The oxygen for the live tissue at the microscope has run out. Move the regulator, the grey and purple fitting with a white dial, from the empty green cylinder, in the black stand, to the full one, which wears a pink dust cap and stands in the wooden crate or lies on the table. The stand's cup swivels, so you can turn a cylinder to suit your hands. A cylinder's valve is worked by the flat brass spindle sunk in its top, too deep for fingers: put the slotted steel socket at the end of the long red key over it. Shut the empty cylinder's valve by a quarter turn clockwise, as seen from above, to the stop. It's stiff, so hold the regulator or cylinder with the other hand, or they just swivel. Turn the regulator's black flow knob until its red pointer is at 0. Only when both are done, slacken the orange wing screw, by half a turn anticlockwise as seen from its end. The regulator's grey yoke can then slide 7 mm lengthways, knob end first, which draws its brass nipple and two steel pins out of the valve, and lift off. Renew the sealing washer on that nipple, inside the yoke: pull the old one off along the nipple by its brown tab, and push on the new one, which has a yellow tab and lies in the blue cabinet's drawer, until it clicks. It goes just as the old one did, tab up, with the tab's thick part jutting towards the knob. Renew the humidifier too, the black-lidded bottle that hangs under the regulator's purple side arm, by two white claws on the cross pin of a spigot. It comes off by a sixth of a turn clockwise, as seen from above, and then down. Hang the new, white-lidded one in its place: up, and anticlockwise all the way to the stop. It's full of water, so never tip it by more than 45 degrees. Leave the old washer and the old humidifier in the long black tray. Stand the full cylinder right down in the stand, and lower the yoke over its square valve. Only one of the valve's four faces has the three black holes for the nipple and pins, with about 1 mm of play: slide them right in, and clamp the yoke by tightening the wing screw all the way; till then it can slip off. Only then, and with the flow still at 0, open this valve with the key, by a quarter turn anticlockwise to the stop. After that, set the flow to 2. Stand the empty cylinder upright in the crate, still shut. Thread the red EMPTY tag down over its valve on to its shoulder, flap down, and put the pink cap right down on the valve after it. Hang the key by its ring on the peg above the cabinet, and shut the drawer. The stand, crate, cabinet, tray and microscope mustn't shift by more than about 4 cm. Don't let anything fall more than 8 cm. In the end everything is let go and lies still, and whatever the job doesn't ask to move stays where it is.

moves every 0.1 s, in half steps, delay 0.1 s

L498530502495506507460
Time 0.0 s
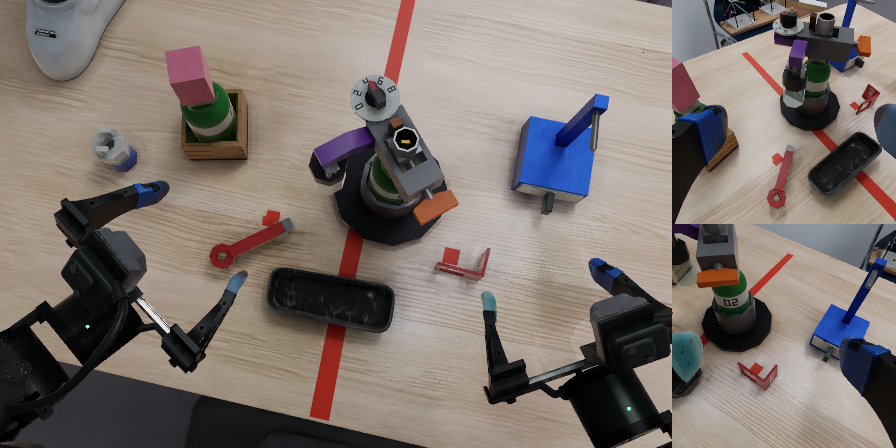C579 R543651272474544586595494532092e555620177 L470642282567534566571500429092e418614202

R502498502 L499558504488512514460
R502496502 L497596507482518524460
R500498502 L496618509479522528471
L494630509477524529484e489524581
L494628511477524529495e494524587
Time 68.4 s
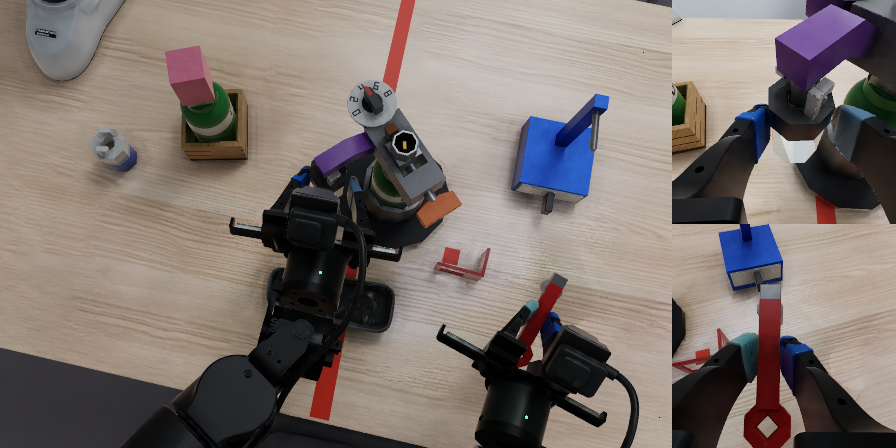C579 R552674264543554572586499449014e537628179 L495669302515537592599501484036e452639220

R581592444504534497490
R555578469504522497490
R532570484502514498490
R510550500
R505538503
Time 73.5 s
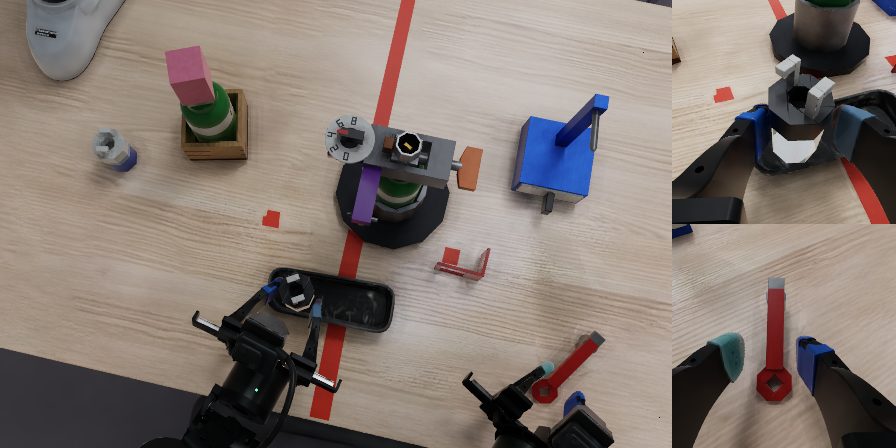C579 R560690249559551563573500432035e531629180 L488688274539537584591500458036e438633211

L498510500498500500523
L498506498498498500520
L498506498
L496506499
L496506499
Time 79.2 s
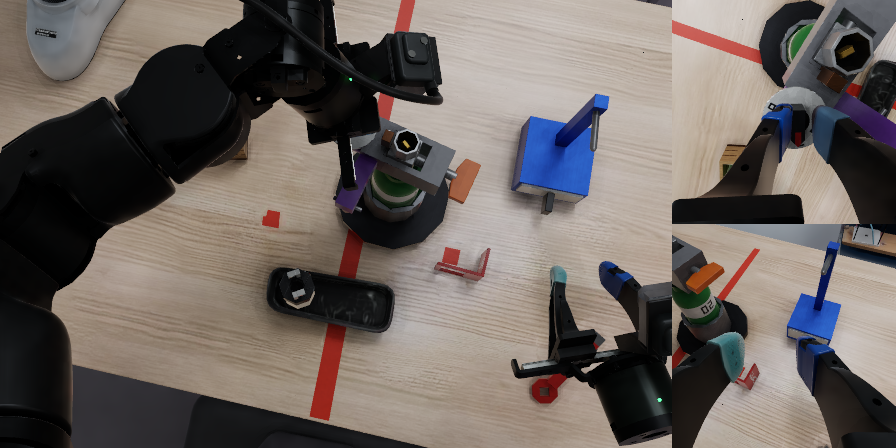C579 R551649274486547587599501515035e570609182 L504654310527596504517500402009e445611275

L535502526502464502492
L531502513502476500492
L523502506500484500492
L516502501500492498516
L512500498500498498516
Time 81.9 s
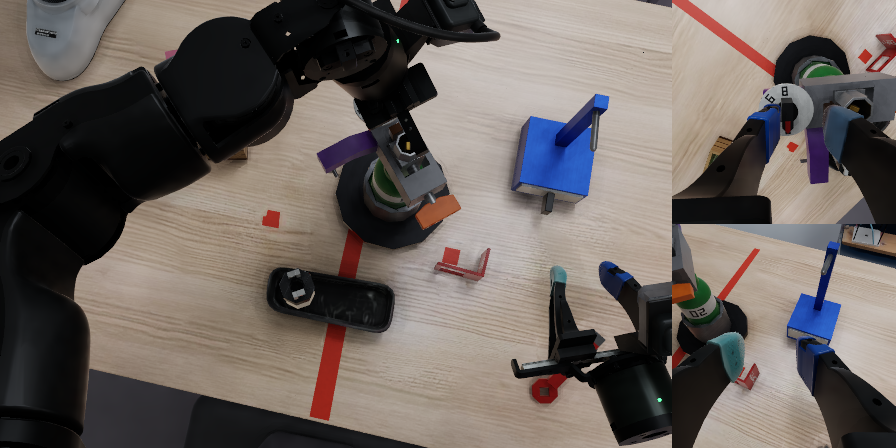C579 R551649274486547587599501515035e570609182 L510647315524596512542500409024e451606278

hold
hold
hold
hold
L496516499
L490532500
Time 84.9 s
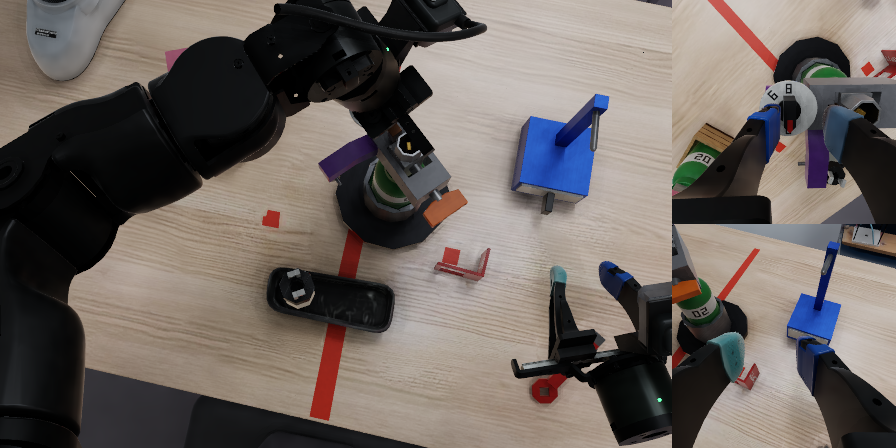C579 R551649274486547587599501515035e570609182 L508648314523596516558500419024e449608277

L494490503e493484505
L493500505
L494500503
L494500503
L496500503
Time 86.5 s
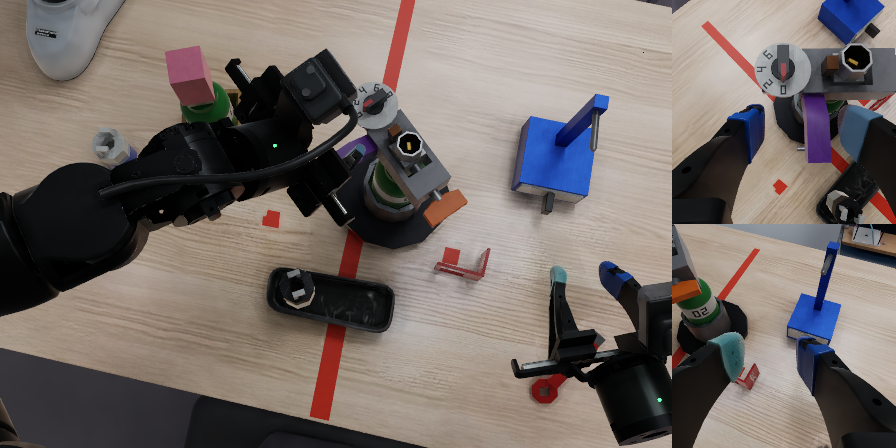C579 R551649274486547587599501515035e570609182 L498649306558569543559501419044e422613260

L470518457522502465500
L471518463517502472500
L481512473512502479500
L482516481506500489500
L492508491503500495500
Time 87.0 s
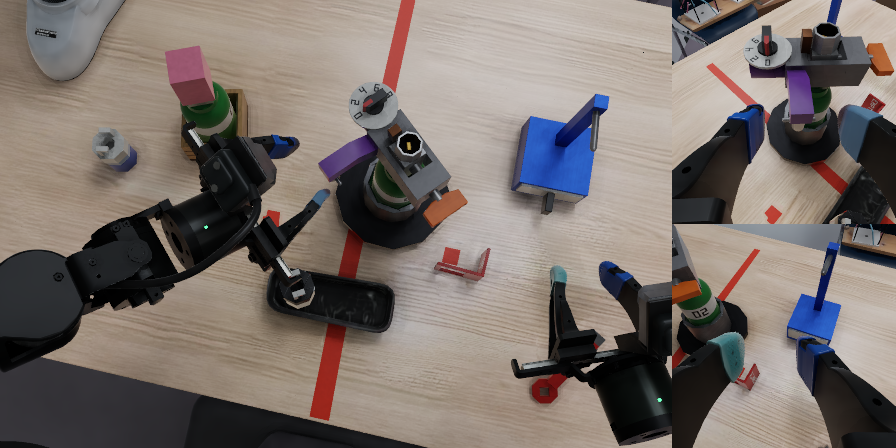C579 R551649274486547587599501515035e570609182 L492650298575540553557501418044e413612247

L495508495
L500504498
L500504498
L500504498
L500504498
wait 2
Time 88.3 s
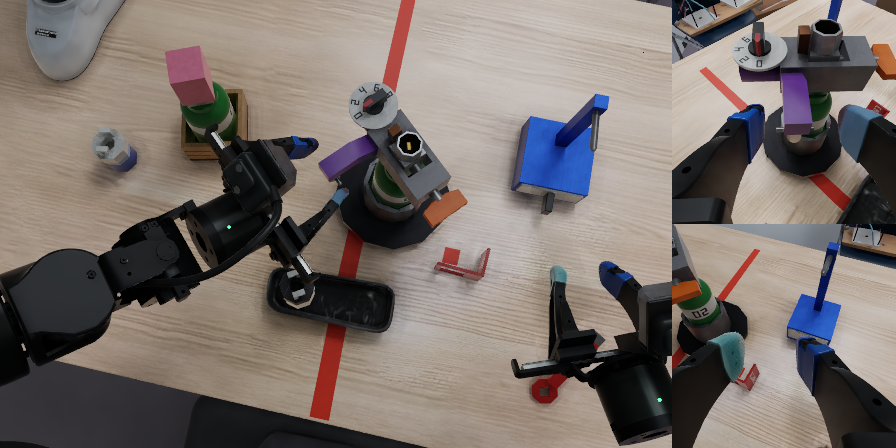C579 R551649274486547587599501515035e570609182 L498655300575539553558500418044e418618249

L528512519
L514506512500500502460
L507502505500500500460
L502498502500502500471
L502498502500500500483
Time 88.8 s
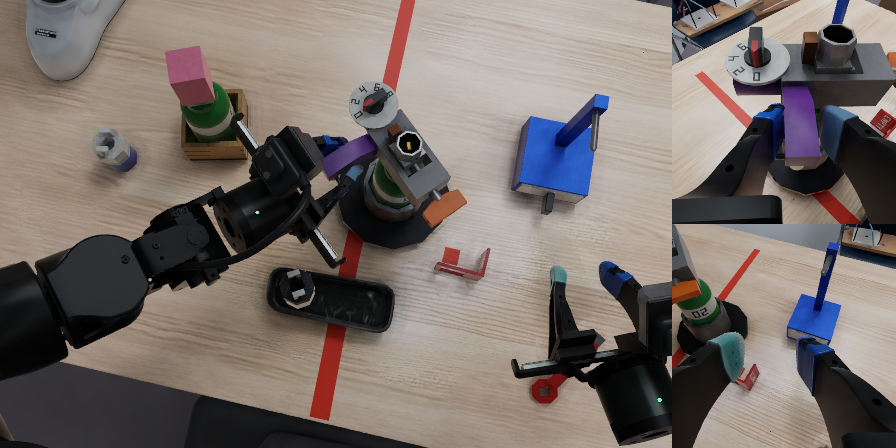C579 R551649274486547587599501515035e570609182 L502657303575539553558500418018e423621251

L500498502500500500483
L502500502500500500483
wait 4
R490502502500502512500 L501500506500512500490
R482506503498504525500 L502500510500524500490
R472510505500508543500 L501500514502532500490
R467512508502510553500 L499502514500534500490
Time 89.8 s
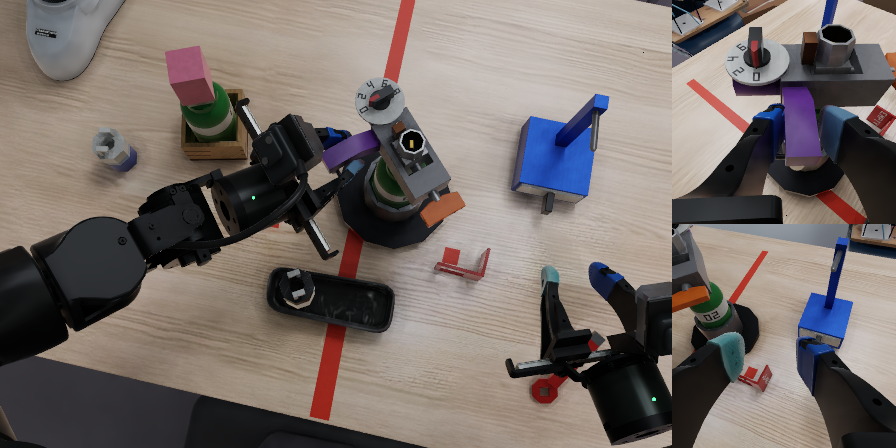C579 R549650274482546587598512514035e569611182 L503657304581539545548500412018e423620254

R463514509501510559500 L500502510500526502490
R463512511501510559500 L501500508500518502490
R463512511503512558500 L501500504500508500490
R463512509503512558500
R461514509501510561500
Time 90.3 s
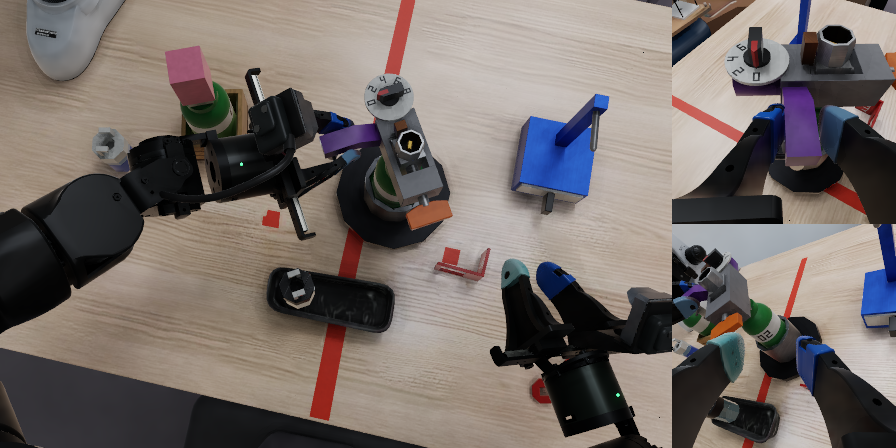C579 R540653276469533589581558507035e561620183 L503657306587539530532500405018e425618258

R461514511501510561500
R463512511501512559500
R461512509501512559500
R461512509503510558500
R461514509503510558500
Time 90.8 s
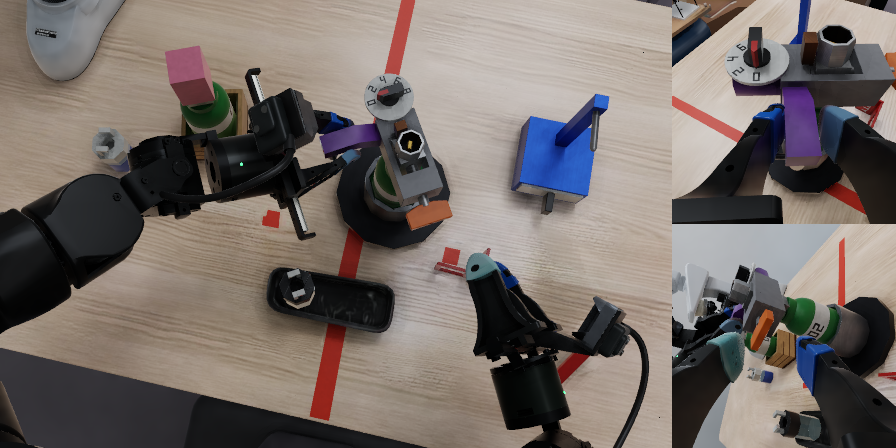C579 R530657277464515592542591502035e552628184 L503657306587539530532500405018e425618258

R467512510501508551500
R469510510500506543500
R477506506500504531500e462514505
R482504503500502522500e464510503
R494500503500504512500
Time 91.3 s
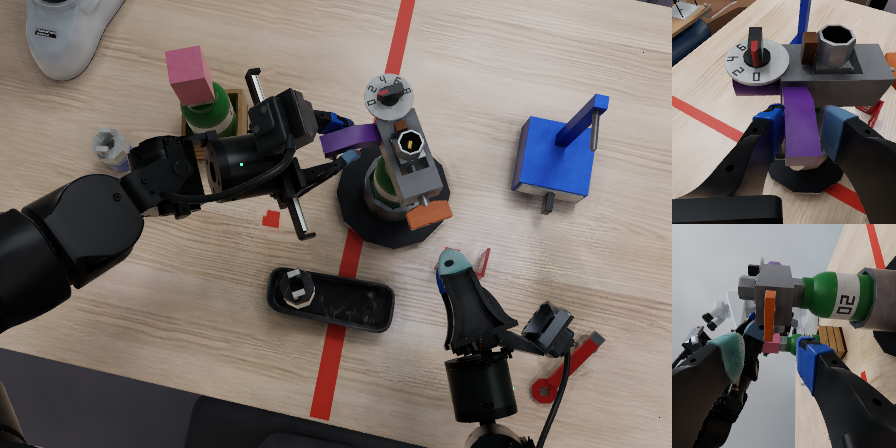C579 R523659278466501594507600501035e544632187 L503657306587539530532500405018e425618258

hold
hold
hold
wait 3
R497500517501502504500
R494500534501502506500
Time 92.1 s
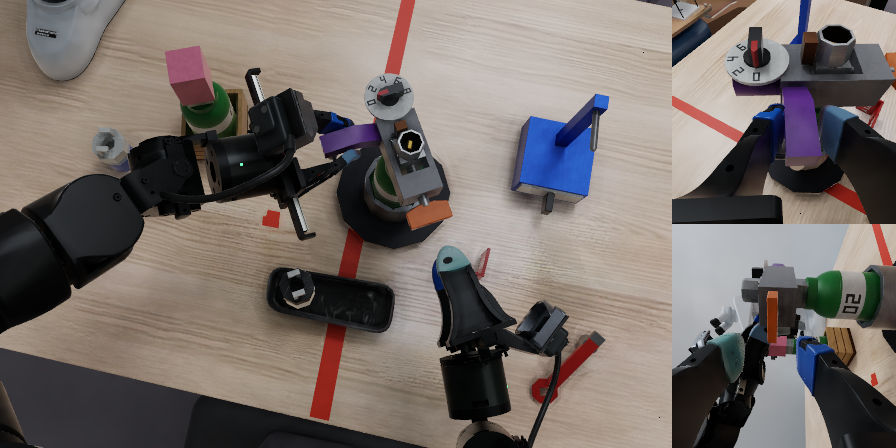C579 R523659279467500595504600501035e541633187 L503657306587539530532500405018e425618258

R490498547
R485494552e470520536
R485494541e467516529
R492494534
R495498517500502502465
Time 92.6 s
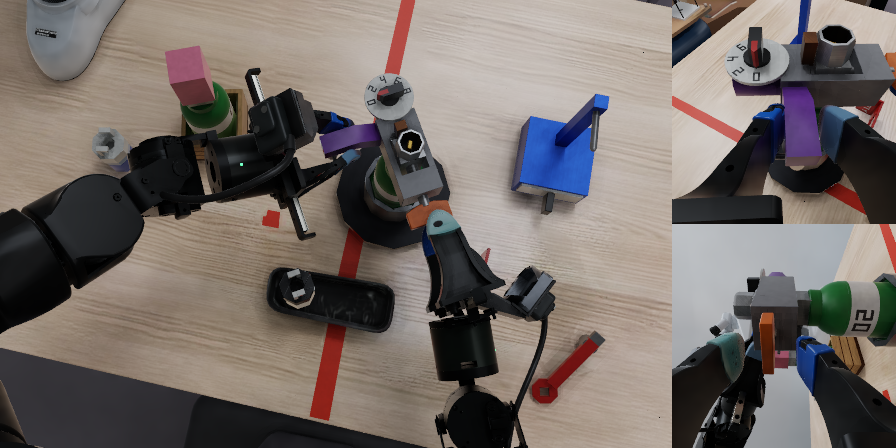C579 R520659288468499595501600501035e536637193 L503657306587539530532500405018e425618258

R498498509500502500465
R498500502500500500478
R500502502500500500493
R500502502500500500493
R500502502500500500493
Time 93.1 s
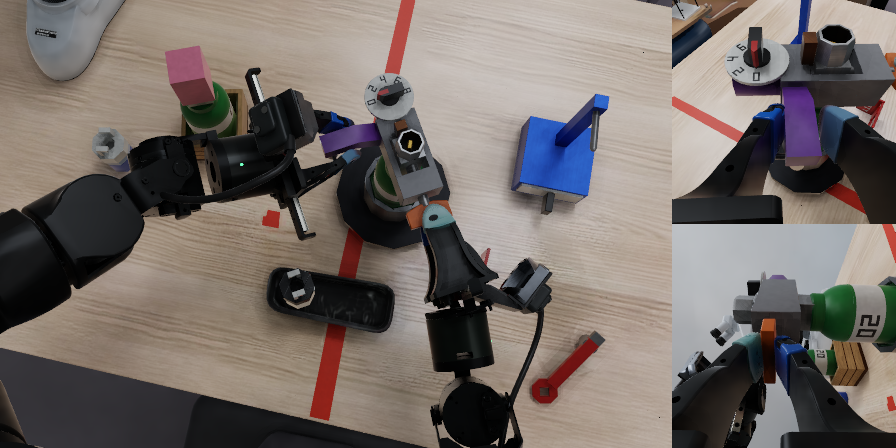C579 R520659289469499595501600502008e535637195 L503657307587539530532501405018e425618258

hold
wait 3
R500500500507500480493
R500500500511500461493
R500500500517502448493
R500502500518502444493
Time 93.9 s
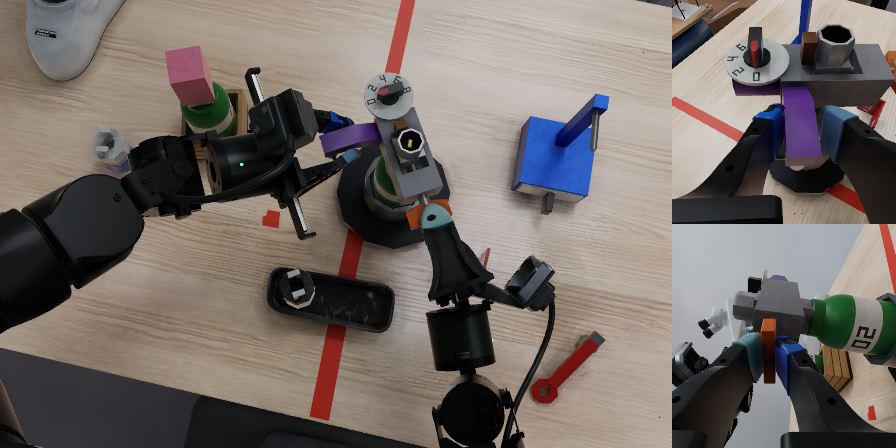C579 R520659290469499595519598508008e536638195 L503657307587539530533501405018e425618258

R500502500519500439493e527502513
R500502500522500433493e535500514
R500502500525498424493
R500502500524500422493
R502504500524500420493
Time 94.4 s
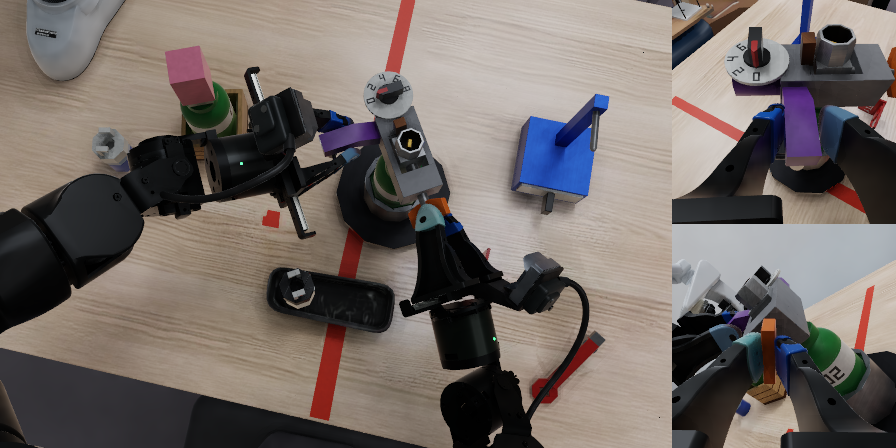C579 R520658290469497595570567525008e540638198 L503657307587539531533501406018e425618258

R502504500526500418493
R502504500525502414493
R502506500525502414493
R502506500525502414493
R504506499524502412493
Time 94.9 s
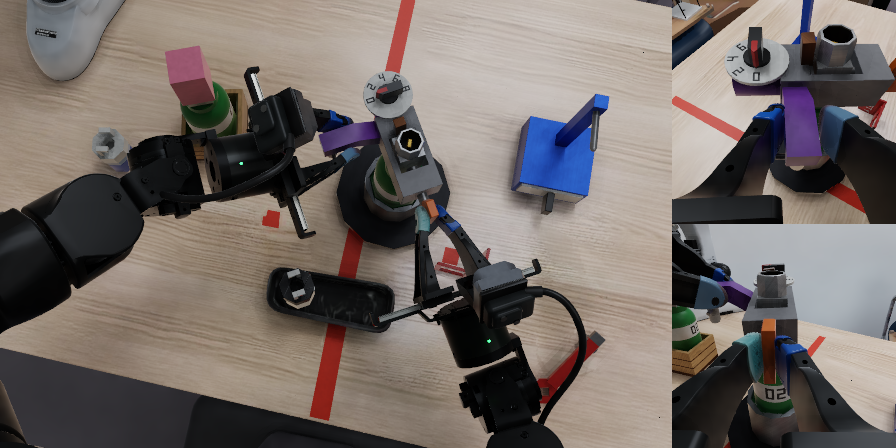C579 R519658290469496595595495531008e545637200 L503657307587539531533501406018e425618258

R504506501523502414493
R506506501523502416493
R506506501522502419493
R508506501522504421493
R508506501521504425493
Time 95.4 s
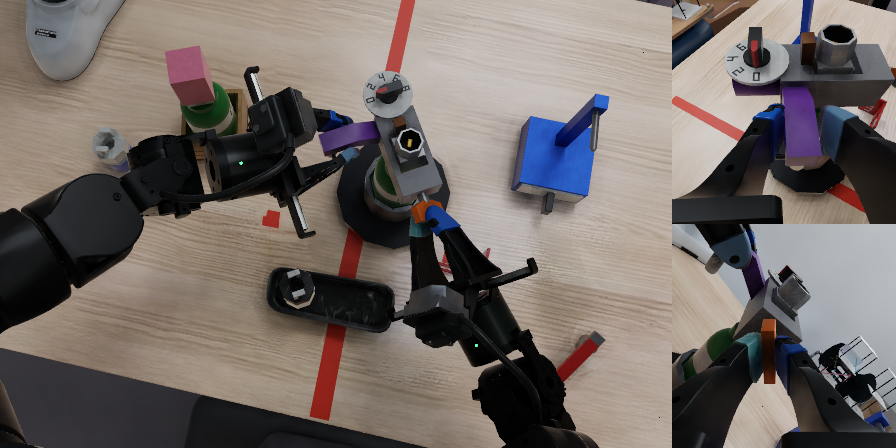C579 R518658289467496594563425519008e552635201 L503657307587539531533501406018e425618258

R508506501520504429493e529486501
R508504501519504436493
R511502502517504438493
R508502501515504446493
R508502501514504453493
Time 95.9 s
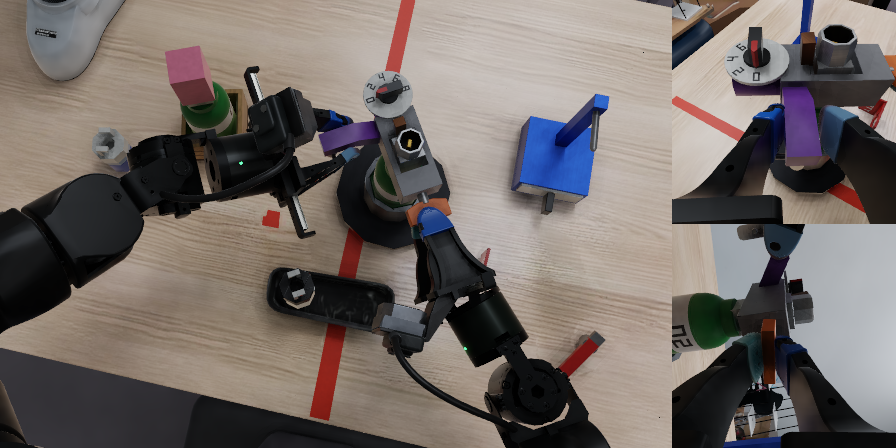C579 R518658289466497594509400500008e556633201 L503657307587539531533501406018e425618258

R510502500505504473493
R510500500501504492493
R510502500499504496493
R510502500499504496493
R508500501
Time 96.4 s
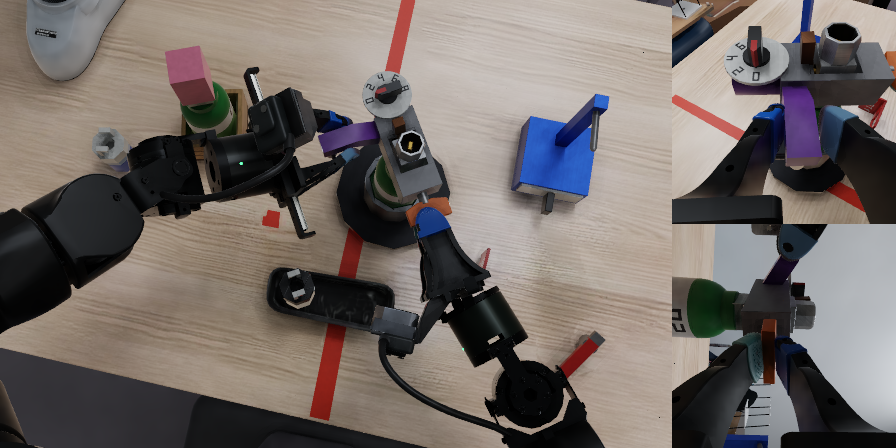C579 R518659289467498594495400497008e557633201 L503657307587539531533501406018e425618258

R510502500501504496493
R508502501
R508500501
R509500502e509496504
R507500503
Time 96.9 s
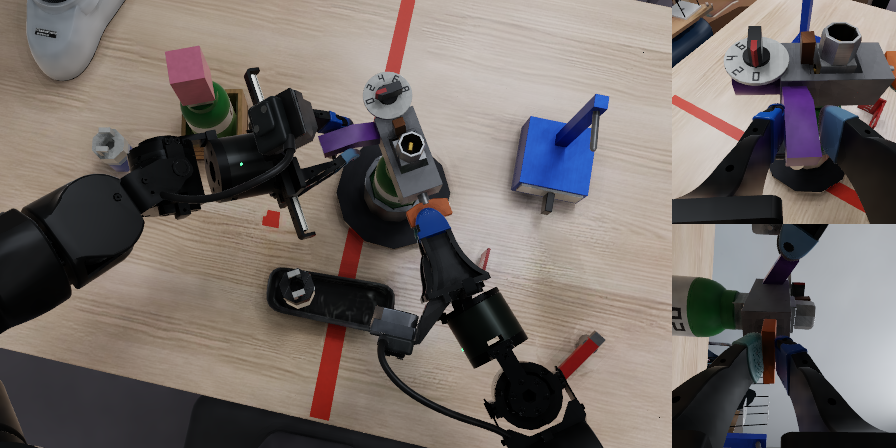C579 R518659289467498594494400496008e557633201 L503657307587539530533501406018e425618258

R507500503
R507500503
R505500503
R505502503
R505500503
R505500503
R505500503
R505502503
R505500503
R505500503
R505502503500502500525
R504502501500502500525
R493502497498498500518
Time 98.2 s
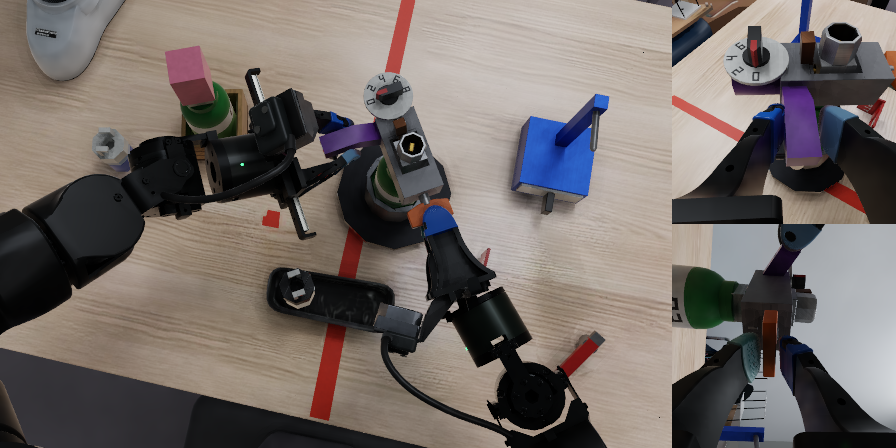C579 R520659290470498595492400495021e558632201 L503657307587539530533501406018e425618258

R478500492496492503500
R480500493499494504500
R485498495
R491500496
R503500473
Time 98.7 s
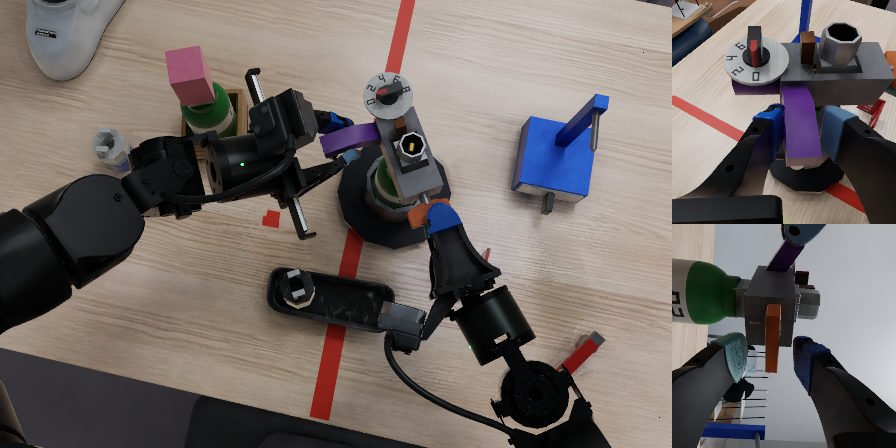C579 R520659290469499595492400496031e559632201 L503657307587539530533501406018e425618258

R512500453
R517506446
R520508454
R513504473e521480490
R508502488e516488499
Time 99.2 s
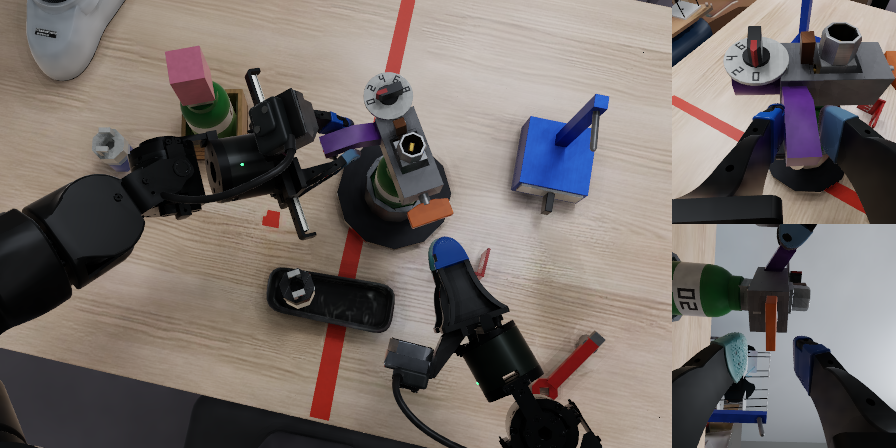C579 R522659281469498595493400496031e561629196 L503657307587539530533501406018e425618258

hold
R502496502
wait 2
L499500504
L498500509
L496500511
L496498513
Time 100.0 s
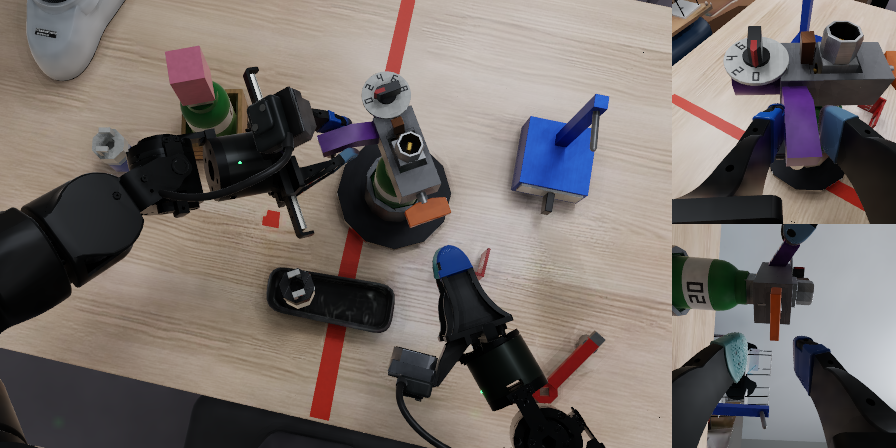C579 R522659280469499595493400497031e563627195 L502658307587540530533500405018e425618258

L502488510
L503480506
L503476504
L503470506
L499470506
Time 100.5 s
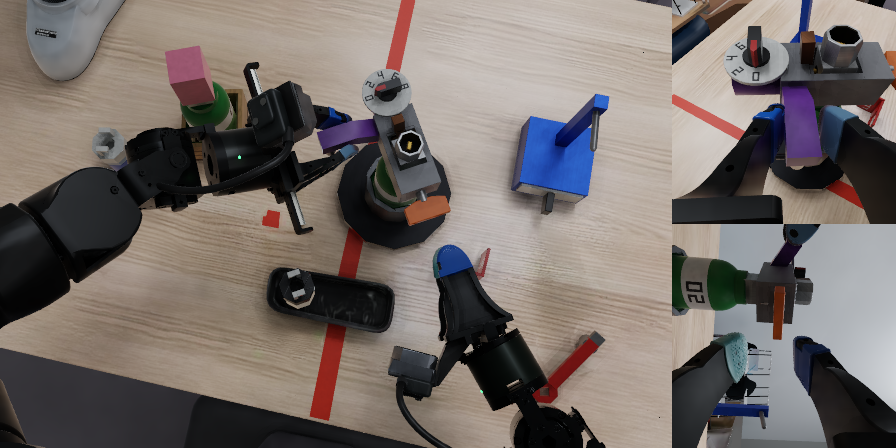C579 R522659280469499595493400496031e563627195 L502657307587541529532500405018e425617259

L499470506
L501478506
L501486506
L499490506
L499492506
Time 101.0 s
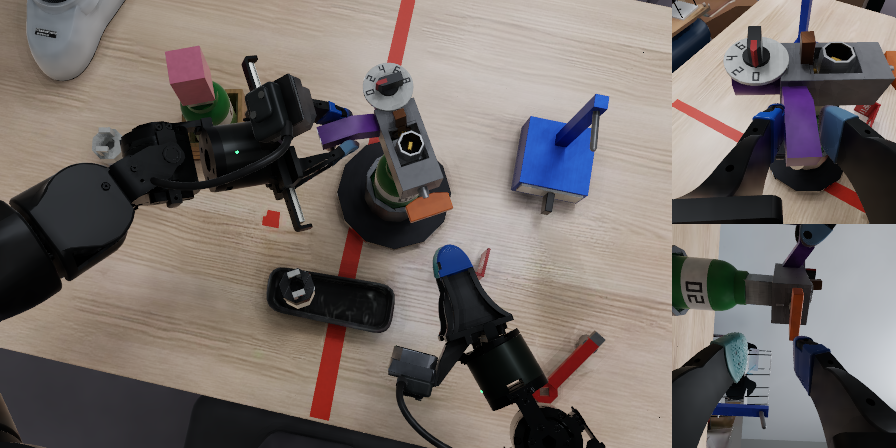C579 R522659280469499595493400496031e563627195 L502653307587540529532500405018e424616259

L499492506
L499492506
L499492506
L501494504
hold
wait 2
